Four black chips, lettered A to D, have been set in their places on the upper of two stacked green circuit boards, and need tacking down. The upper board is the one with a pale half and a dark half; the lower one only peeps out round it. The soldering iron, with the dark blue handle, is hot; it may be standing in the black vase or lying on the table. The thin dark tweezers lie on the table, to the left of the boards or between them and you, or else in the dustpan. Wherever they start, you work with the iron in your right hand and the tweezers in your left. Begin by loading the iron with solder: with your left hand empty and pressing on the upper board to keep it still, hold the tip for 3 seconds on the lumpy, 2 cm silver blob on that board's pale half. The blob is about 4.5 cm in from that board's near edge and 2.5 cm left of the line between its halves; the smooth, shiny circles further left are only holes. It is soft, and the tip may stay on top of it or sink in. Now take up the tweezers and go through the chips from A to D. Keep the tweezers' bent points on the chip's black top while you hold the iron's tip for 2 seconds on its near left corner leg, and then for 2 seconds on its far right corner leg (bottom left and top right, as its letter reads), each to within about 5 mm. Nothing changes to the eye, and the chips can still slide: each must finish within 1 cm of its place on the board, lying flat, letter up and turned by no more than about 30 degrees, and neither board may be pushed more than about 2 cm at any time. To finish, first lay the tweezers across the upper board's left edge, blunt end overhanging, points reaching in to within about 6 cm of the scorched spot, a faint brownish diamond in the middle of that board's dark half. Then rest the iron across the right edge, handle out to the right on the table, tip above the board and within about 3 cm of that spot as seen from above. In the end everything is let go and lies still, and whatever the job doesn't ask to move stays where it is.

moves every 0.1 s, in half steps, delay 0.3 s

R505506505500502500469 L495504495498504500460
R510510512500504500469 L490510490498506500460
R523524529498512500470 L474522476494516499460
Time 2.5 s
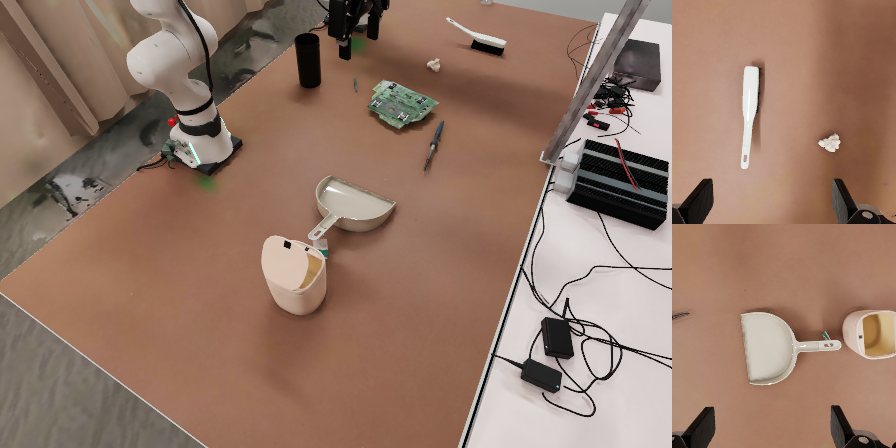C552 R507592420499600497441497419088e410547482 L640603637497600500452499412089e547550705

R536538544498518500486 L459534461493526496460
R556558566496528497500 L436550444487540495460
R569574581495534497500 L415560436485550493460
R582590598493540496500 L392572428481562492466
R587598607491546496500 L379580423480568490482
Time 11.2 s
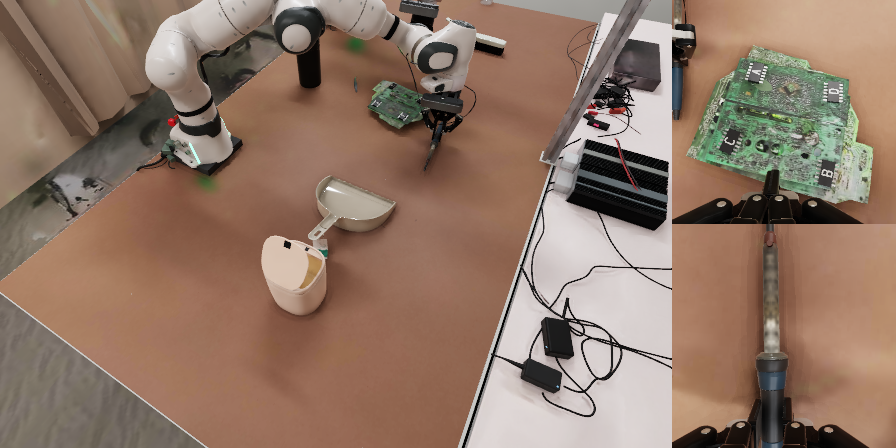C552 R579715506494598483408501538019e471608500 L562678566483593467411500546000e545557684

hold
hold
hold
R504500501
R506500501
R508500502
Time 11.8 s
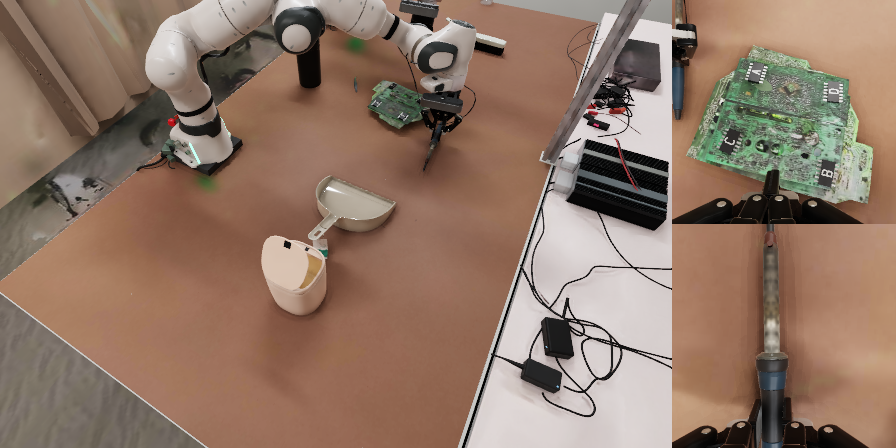C552 R579715506492598482408500538019e471608500 L562679566483593467411500546000e545557684

R505502503
R505504503
R504506503
R502506502
hold
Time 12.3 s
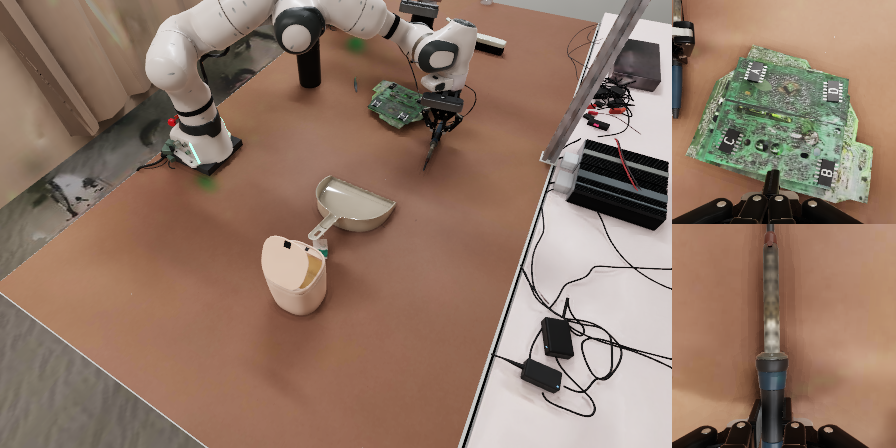C552 R579715506493598482408500538019e471608500 L562679566483593467411500546000e545557684

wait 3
R500492500
R500484500
R500460500
R498436500
R495416497500496500490
R491402496502492500490
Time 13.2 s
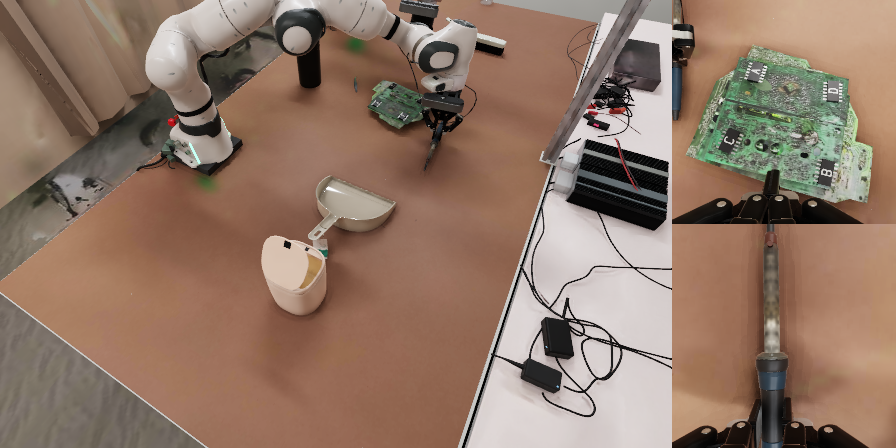C552 R580715507493598482408500538019e471608500 L562679566483593467411500546000e545557684

R481414492502482502490
R474436489502476502490
R463464482501464504490
R456482475501454504490
R454490466502440502490
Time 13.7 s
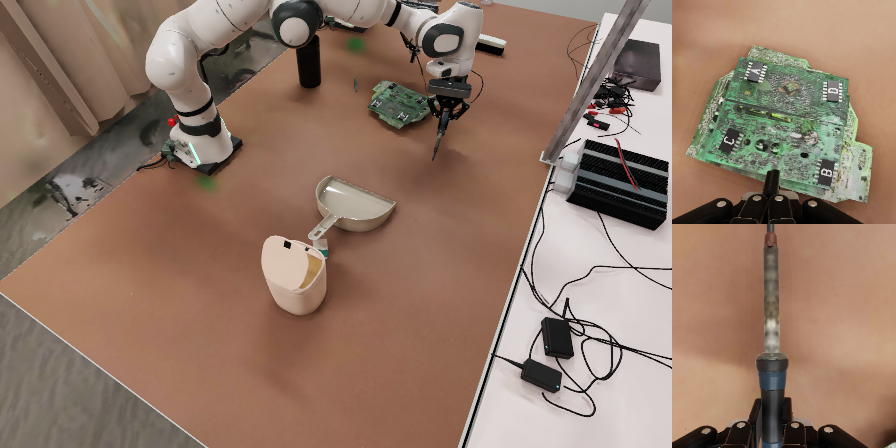C552 R582700506496598482404501529019e469602499 L562679566483593467411500546000e545557684

R451492462502428500490
R443488458500418500490
R437484457500412500490
R433482458500408500490
R429482459500406500490
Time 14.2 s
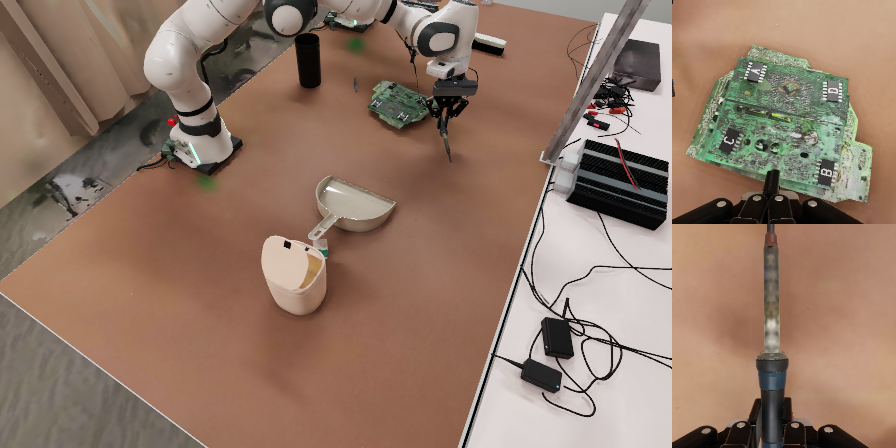C552 R580700502501598482400500492019e466594495 L562679566483593467411500546000e545557684

R429484459500406500490
R429486459500406500490
R428490461502406498490
R430494462502406498490
R430498462500406498490
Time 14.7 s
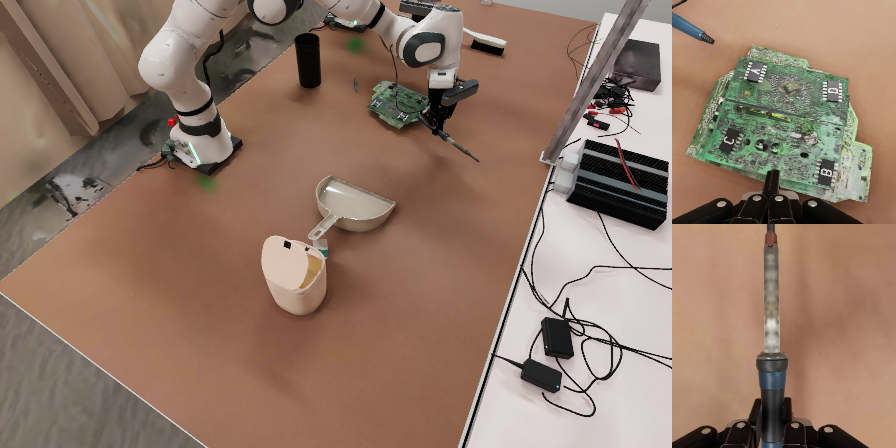C552 R574700494512598487427499432019e460583485 L562679566483593467411500546000e545557684

R432500462500406498490
R434502464500406498490
R435502467500406498490
R437502467501408496490
R439504467501410496490
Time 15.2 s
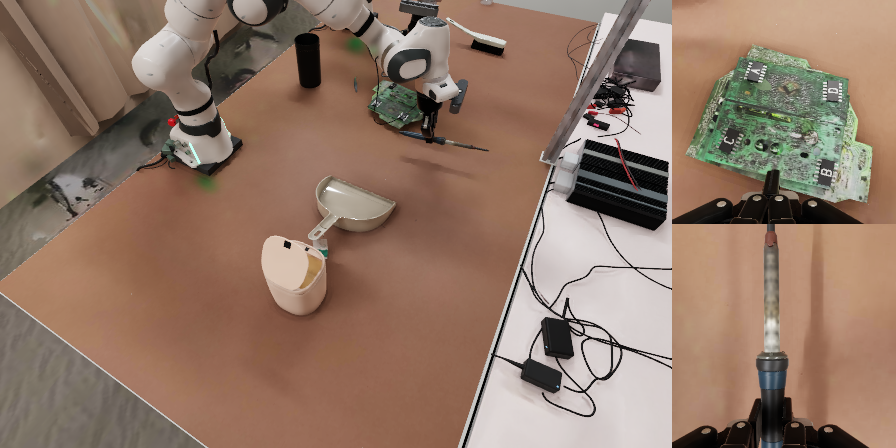C552 R567701487516599496474500403019e455578475 L562679566483593467411500546000e545557684

R442504472501420496490
R447506477501428496490
R456510487501440496490
R462514495501448496490
R467526500502462498490
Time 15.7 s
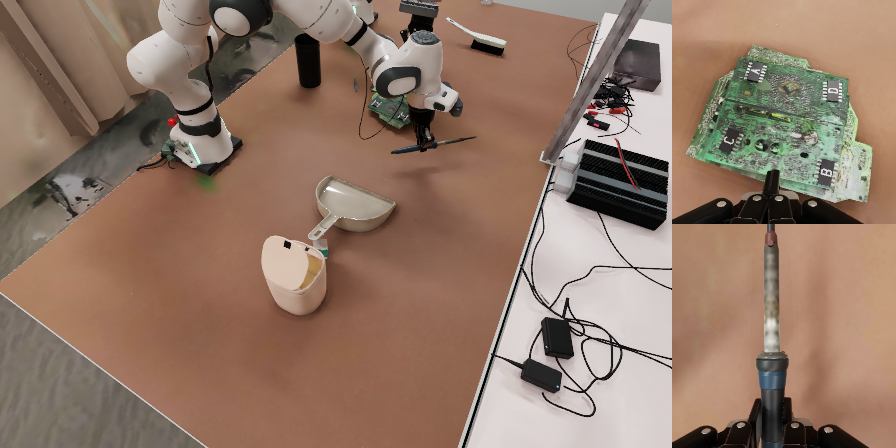C552 R560702479516599506530501405019e450578464 L562679566483593467411500546000e545557684

R471536504502472498490
R474544507502484498490
R480548508502492498490
R484542509
R487536506
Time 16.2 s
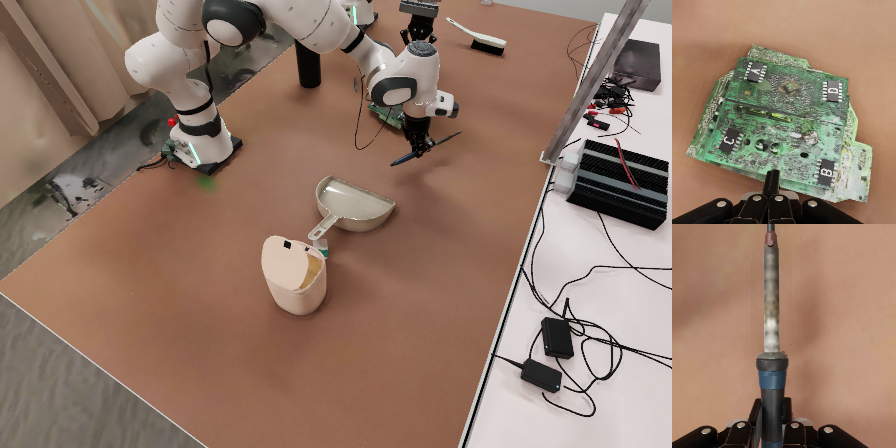C552 R557707477514599509553501415019e449579459 L562679566483593467411500546000e545557684

R489528502
R492522500
R494518501
R493516503
R495512503
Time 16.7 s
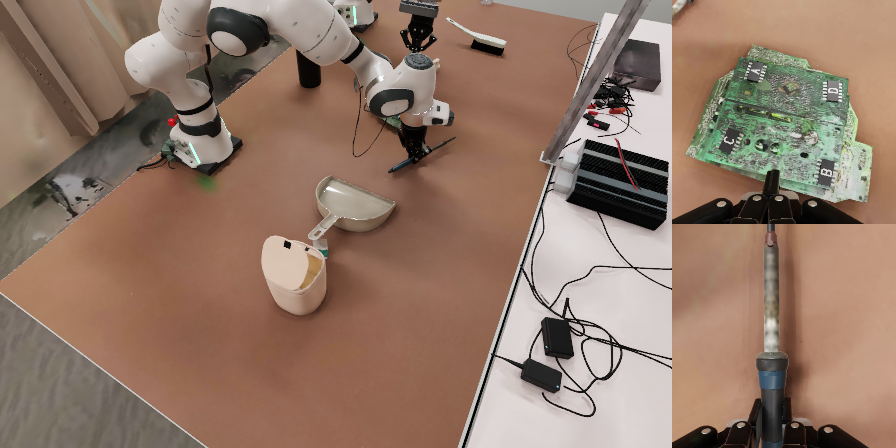C552 R556713478513599511554502416019e451583457 L562679566483593467411500546000e545557684

R495508503
R495504503499500496518
R495502503499500496518
R495504503499502496518
R493504503498502498511
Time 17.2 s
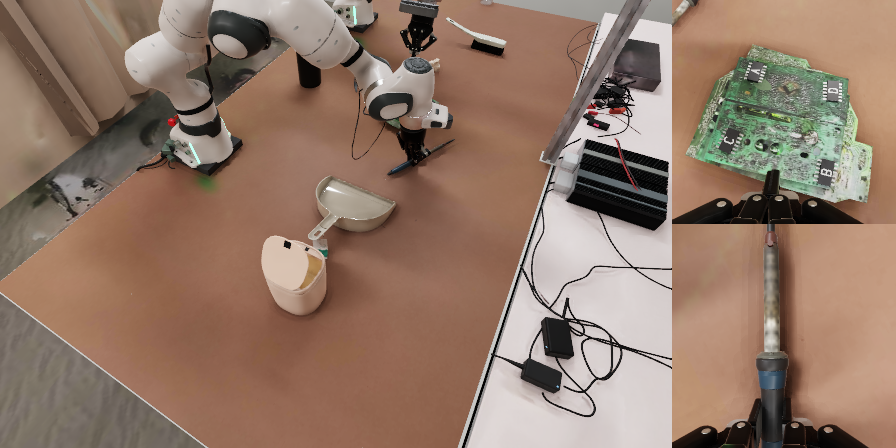C552 R556715478513598511555502416019e451584457 L562679566483593467411500546000e545557684

R491504502
R489504504
R489502502
R490500500
R492496498
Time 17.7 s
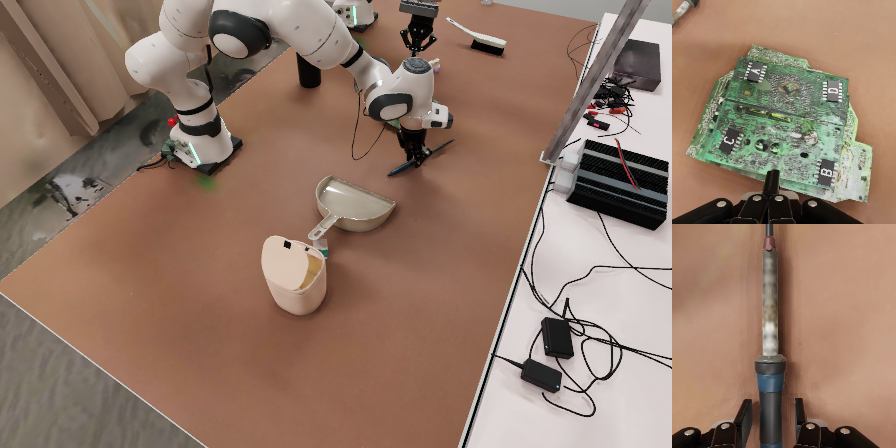C552 R556715478515598511555501416037e451584457 L562679566483593467411500546000e545557684

R495494497
R496492497
R496494497
R496494497
R496492497500500498500
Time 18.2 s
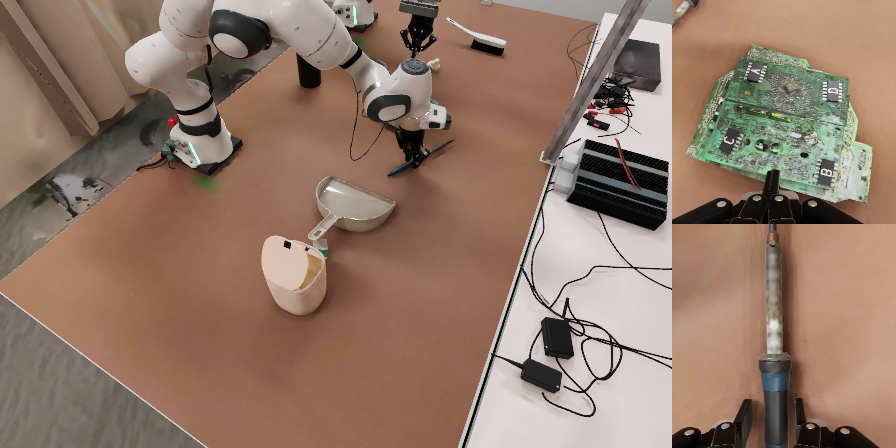C552 R556716478515598511554501416037e451584457 L562679566483593467411500546000e545557684

R496490497503500496500
R496492497508500489500
R495494497514500482500
R491496496522498472500
R486496497528498463500
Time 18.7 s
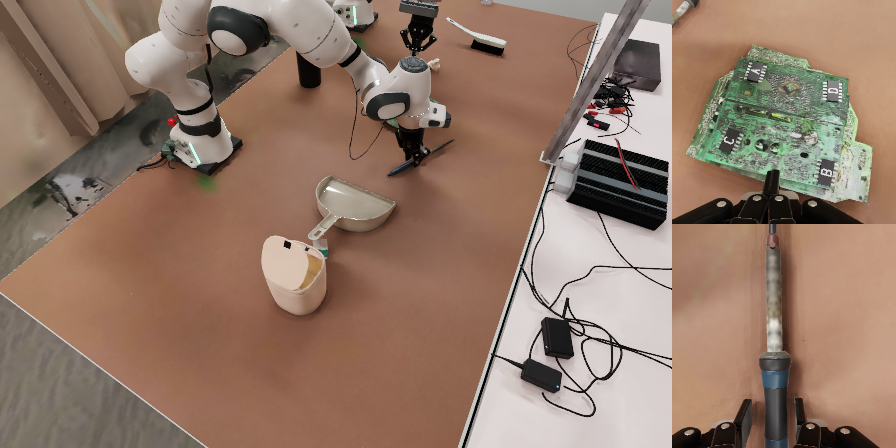C552 R556714478517598510554500416037e450583456 L562679566483593467411500546000e545557684

R484494499531496455500
R486494499534496452500
R491496504534494454500
R501498506533496456500
R511500506527496465500
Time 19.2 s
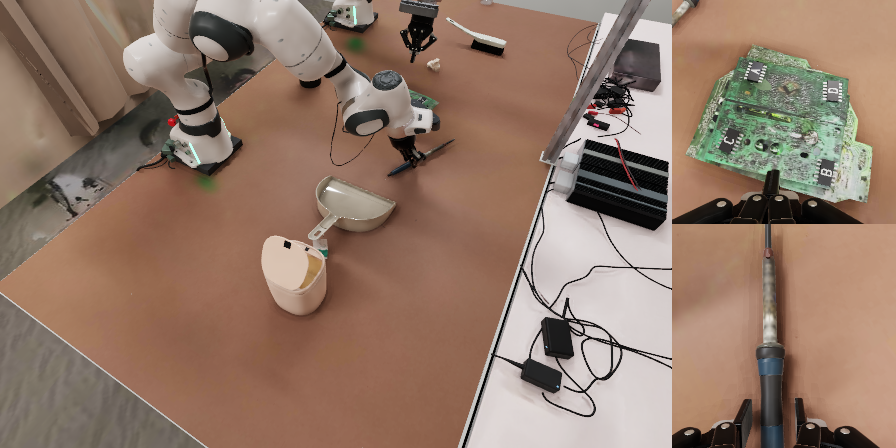C552 R553713476538590522552499415037e444584448 L562679566483593467411500546000e545557684

R517500507522498472500
R521500506516498481500
R523500507511498486500
R522498504506498489500
R522496502504498493500
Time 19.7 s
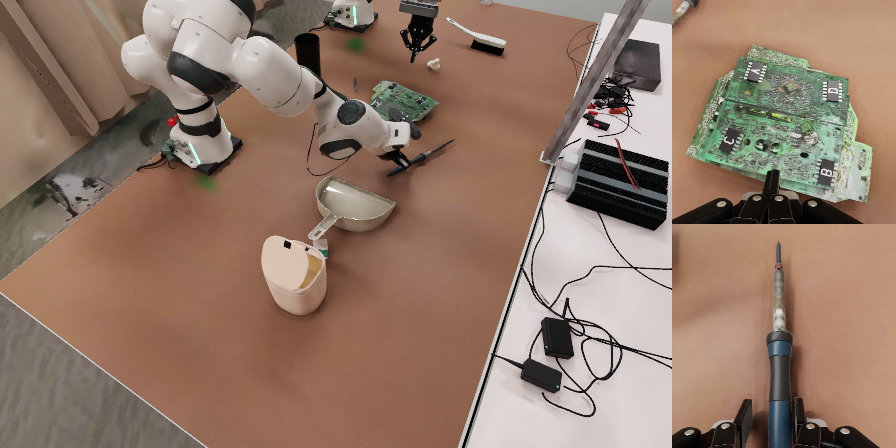C552 R550714476554577534553501415037e437591435 L562679566483593467411500546000e545557684

R521496498504498493500
R519496498503498495500
R519496498503498495500
R519496498503498495500
R517498497503498495500
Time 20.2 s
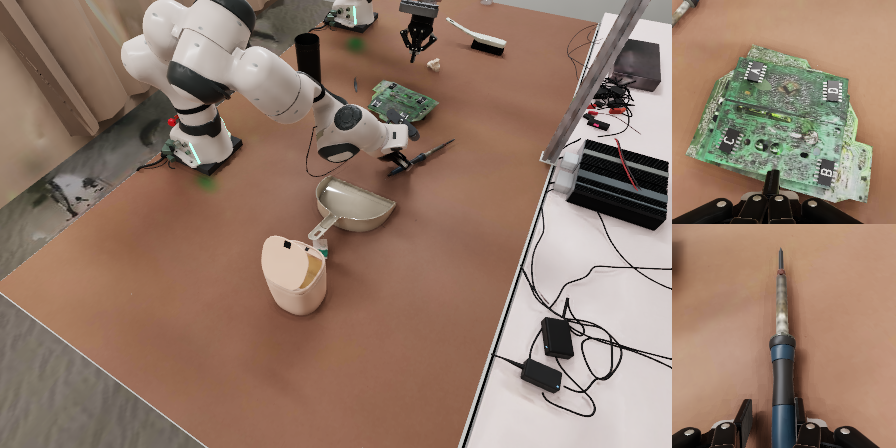C552 R551714477555576535553501415037e436594433 L562679566483593467411500546000e545557684

R515502495
R513504494
R509504498
R504504501
hold
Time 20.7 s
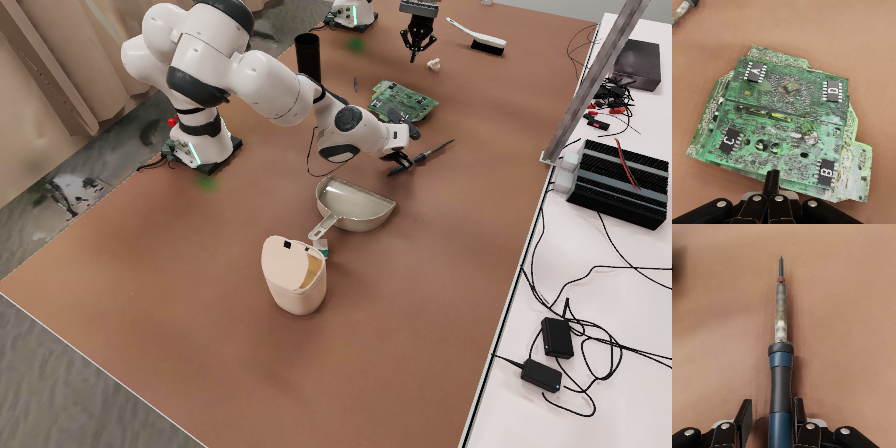C552 R553713477557573537554500416037e436596432 L562679566483593467411500546000e545557684

hold
hold
hold
R496500499
hold
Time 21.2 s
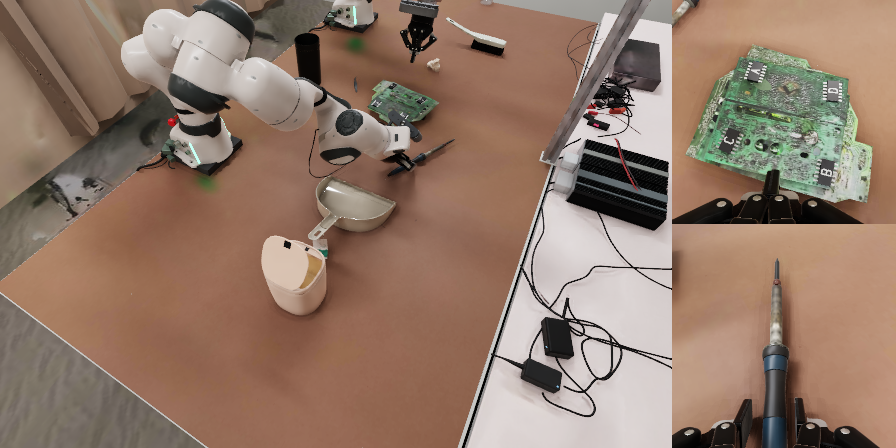C552 R553714477557573538554501416037e436598431 L562679566483593467411500546000e545557684

hold
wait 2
R498498498498500502463
R498498498498500502463
R498498498498500502463
R498498500500500500481
